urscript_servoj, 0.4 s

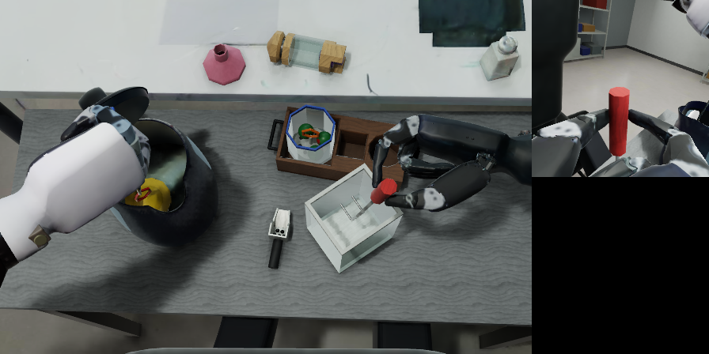R joints -45 -52 55 -7 58 -10 26, 346 -61 205, -63 77 -11, 75 64 18, 14, tips 0 102 165, -2 140 179, -10 98 117, -31 99 119, -48 100 120. L joints -69 82 -71 -47 75 -1 -18, 395 216 253, 89 22 -41, 18 -97 -15, 15, tips -7 115 157, -7 157 166, 8 110 110, 33 113 109, 41 115 111. Camera 148 -3 849, 31 9 -95, 5 -100 -8
servoj([-0.7845, -0.9032, 0.9519, -0.1142, 1.0037, -0.1716, 0.4472]) # right
rq_move(214) # right
set_thumb([0.000, 0.102, 0.165]) # right
set_index([-0.002, 0.140, 0.179]) # right
set_middle([-0.010, 0.098, 0.117]) # right
set_ring([-0.031, 0.099, 0.119]) # right
set_little([-0.048, 0.100, 0.120]) # right
servoj([-1.2104, 1.4287, -1.2409, -0.8265, 1.3173, -0.0218, -0.3129]) # left
rq_move(213) # left
set_thumb([-0.007, 0.115, 0.157]) # left
set_index([-0.007, 0.157, 0.166]) # left
set_middle([0.008, 0.110, 0.110]) # left
set_ring([0.033, 0.113, 0.109]) # left
set_little([0.041, 0.115, 0.111]) # left

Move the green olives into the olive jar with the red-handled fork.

servoj([-0.6503, -0.8133, 0.8783, -0.0129, 0.8928, -0.2532, 0.5242]) # right
rq_move(255) # right
set_thumb([0.000, 0.102, 0.166]) # right
servoj([-1.2101, 1.4286, -1.2400, -0.8265, 1.3173, -0.0225, -0.3129]) # left
rq_move(255) # left
set_index([-0.007, 0.156, 0.166]) # left
